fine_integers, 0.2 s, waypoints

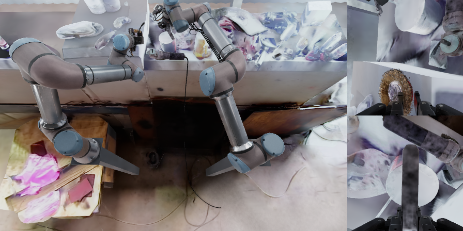R 799 35 183, 36 12 -92, -44 89 -6, 20. L 705 243 171, 74 -4 -67, -68 -4 -74, 19. Camera -203 -17 1087, 37 0 -93, 1 -100 0
79852,3491,18348,-6451,26756,402,2046,70473,24255,17108,-17665,17269,-8160,1921

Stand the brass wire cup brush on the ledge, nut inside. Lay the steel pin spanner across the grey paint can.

79840,4016,17610,-6321,26809,361,23,67081,24831,20367,-17671,17272,-8151,4438
